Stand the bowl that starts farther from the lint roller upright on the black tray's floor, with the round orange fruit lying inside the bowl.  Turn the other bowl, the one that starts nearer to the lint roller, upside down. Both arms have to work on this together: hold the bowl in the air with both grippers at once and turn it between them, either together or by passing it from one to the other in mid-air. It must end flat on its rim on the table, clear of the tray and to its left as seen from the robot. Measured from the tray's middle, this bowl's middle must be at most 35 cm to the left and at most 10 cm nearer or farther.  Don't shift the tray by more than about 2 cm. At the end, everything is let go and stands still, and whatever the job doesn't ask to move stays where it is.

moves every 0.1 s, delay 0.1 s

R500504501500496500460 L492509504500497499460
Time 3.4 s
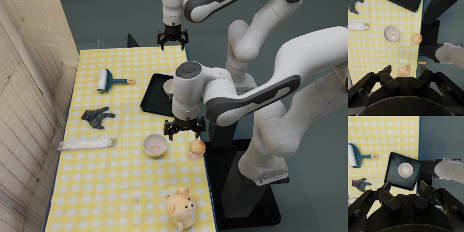C552 R498713516500600500600500507084e616628524 L508711387499600500599501512085e626627399

R499507502499492501460 L484517509501495498460
R499513504498486501461 L475528514501492496460
R499519506498482501477 L468537518502490495476
R501522506498482501492 L467538520503490494491
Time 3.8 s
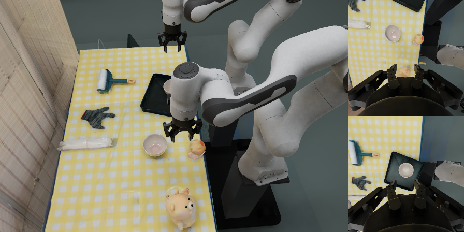C552 R497713517498600499599502516045e616628525 L504715388499600499599501517045e621626399

R501524505498481501500 L465539521504490493500
R501525505498480501500 L463538522504489493500
R500524505499481501500 L465534521504490494500
R500525506499481501500 L464535522504489494500
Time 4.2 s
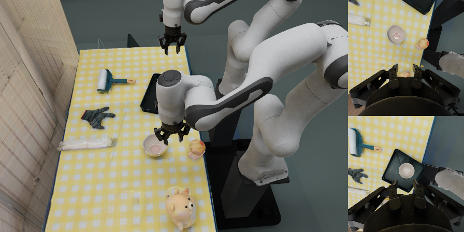C552 R497718518497600496594505533045e616628527 L496726393504600501596496526045e606621399

R499525506499480500500 L464536522504489494500
R500524506499481500500 L466534521504490495500
R499525506499480500500 L465535522504489495500
R499525506499479501500 L465537523504489495500
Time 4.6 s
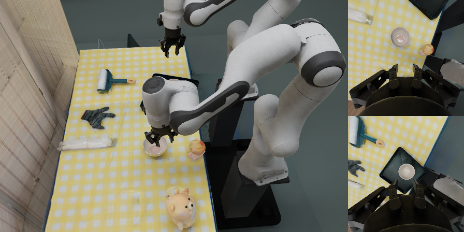C552 R496723520496600493587507549045e614627529 L488734397508600503593491535045e591620398

R499524506499481501500 L467534523503489495500
R500525506499480501500 L466536523503489495500
R500526506499480501500 L464537524504489494500
R500524505500481501500 L466535523504490495500
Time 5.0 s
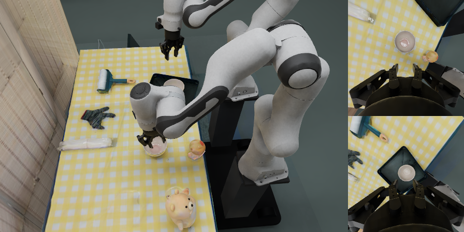C552 R496728522496599490576510564045e612626532 L480743401512599506589487543045e576622397

R500525505500480500500 L465537523504489495500
R500525505499479500500 L464539523504489495500
R500524505499480500500 L467536522504489495500
R500527507499478501500 L467536522503489495500
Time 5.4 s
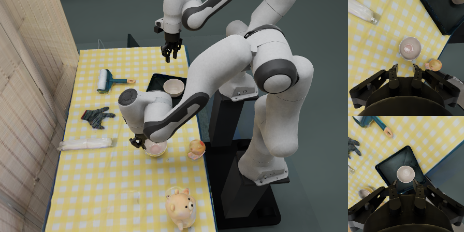C552 R495733523497599487563512577045e608626534 L471752406515598509584482551045e562625397

R500529507499476501500 L467535521503489495500
R500532508499474502500 L475526518503492497500
R500533508499473501500 L483518514503495498500
R500534508499472501500 L490510510502496499500
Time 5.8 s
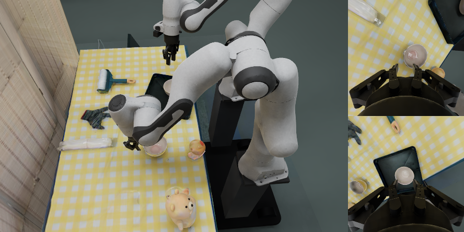C552 R495739525497599484543516589045e603624537 L465760410518598512580478556045e553630396

R500533508499472501500 L494505507502497500500
R499533508499471501500 L496502507501497500500
R499533508499471501500 L497503507
R499532509499472501500 L498503507
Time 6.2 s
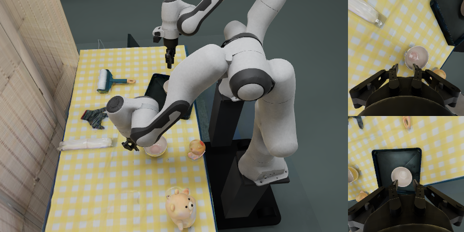C552 R495747527500598481517519597045e596623539 L464760410518598512580478556045e551631396

R498530508499474501500 L498503507
R498524507499480500500 L498503507
R497520506499483500500 L498503507
R496517505499485500500 L498503506
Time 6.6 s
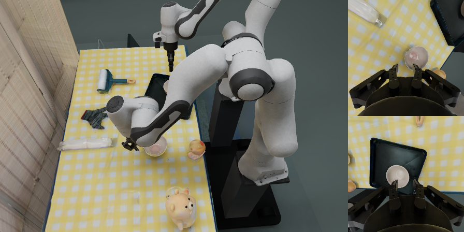C552 R495753530503598480494520598045e590623540 L464760410518598512580478556045e551631396

R495515504499487500500 L498503506
R495515503498488500500 L498503506
R496513502499491500500 L498503505
R496513502499491500500 L498503505
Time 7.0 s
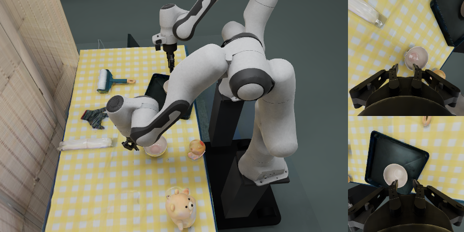C552 R495756531504598479482521596045e585622540 L464760410518598512579478557045e551631397

R496513502499491500500 L498504504
R496513502499491500500 L498504502
R497511502499493499500 L498503501
R497509502500496499500 L499502500
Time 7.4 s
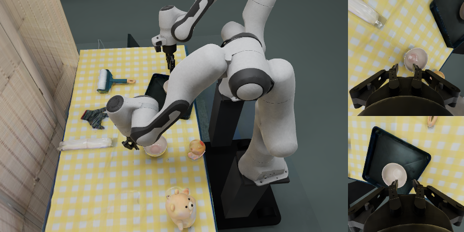C552 R495758531505598479475522594045e583622539 L463760411518597513579478558045e550631397

R497506501 L499502500
R497505501 L499501500
R497505500
R498505500
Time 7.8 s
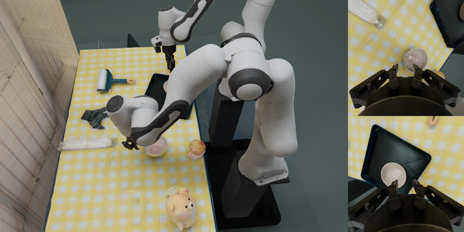C552 R494759531505598479474522594045e581622539 L463760412518597513579478558045e550631397

R498505500
R498505500
R498505500
R498505500
R498505501
R498504501
R499502501
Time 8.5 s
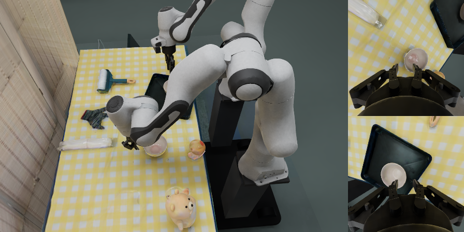C552 R494760531506598479473522594045e580622538 L463761412518597513578478558045e550631397

hold
hold
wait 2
R501512497 L501512501
R502523495 L503523502
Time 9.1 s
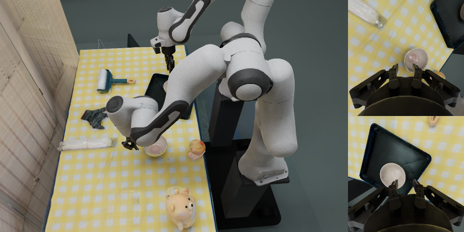C552 R494760531506597479473522594045e577622537 L463761412518598513578478558045e549632397

R503523496 L503523502
R506529496 L506527502
R507528496 L507526502
R507527495 L507523502
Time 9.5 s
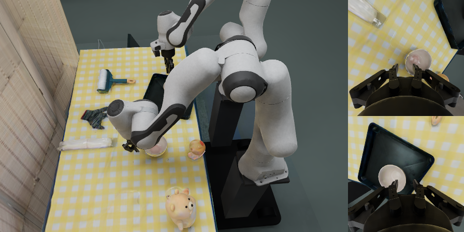C552 R493766530505597477473523594045e571622533 L463768412518597513578478558045e546634397

R508523497 L508518502
R508520497 L508515502
R508517498 L508512501
R507515498 L508510501
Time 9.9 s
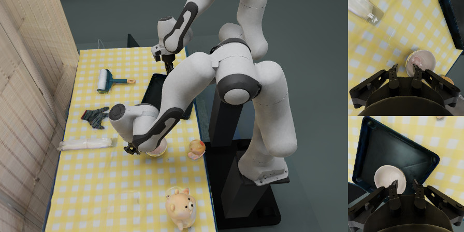C552 R494772529505597478473522594045e563622526 L464774413518597513578477558045e543636397

R506513498 L507509501
R506512498 L507509501
R505512497 L507509501
R504510497 L507507501
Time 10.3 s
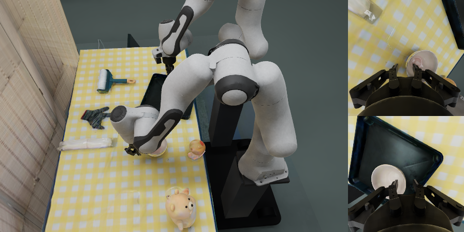C552 R495775528505597478473522594045e560623522 L464777413518597513578478558045e541637397

R503507497 L507505501
R502504497 L506502501
R501502497 L506500500
R501502496 L506500500
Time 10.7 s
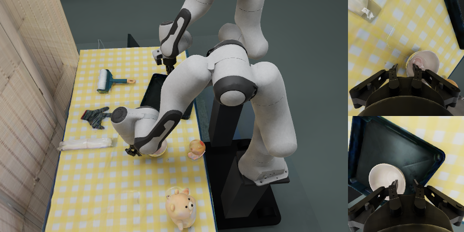C552 R495776529506598479473522594045e558623520 L464778413518597513578477558045e541638397

R501502496 L506500500
R502502496 L506500500
R502502497 L506500500
R502502497 L506500500
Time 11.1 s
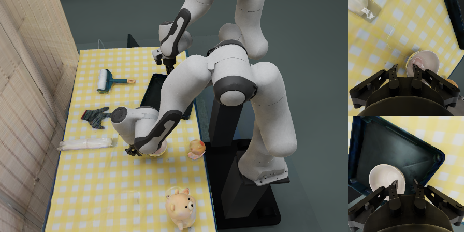C552 R495776528505598479473522594045e558623519 L464778413518597513578478558045e541638397

R502502497 L506499500
R502502497 L504498500
R503502497 L503497500
R503502497 L502496500
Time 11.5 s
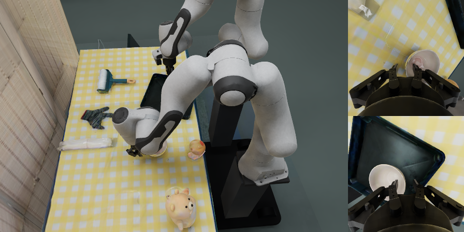C552 R495777528505598479473522594045e557623519 L465779413518597513578477558045e541638397

R502501498 L502496500
R502501499 L502496500
L502496500
L502496500
L501496501
L501496501
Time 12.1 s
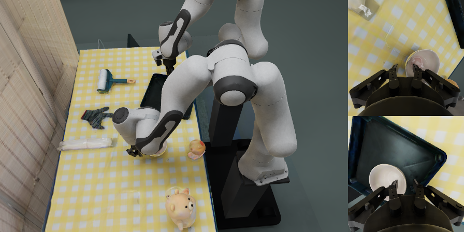C552 R495777528506598479473522594045e557624519 L466779413518597513578478558045e541637397

L501497501
L501498501
hold
hold
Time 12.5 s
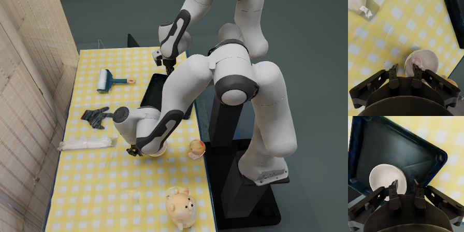C552 R495777528506598479472522594045e557624519 L466778413518598513578478558045e542637397

hold
R501500500499500500460 L500500500501501500460
R501499499499500500460 L500500500501501500460
R501499499499500500460 L500500500500500500460
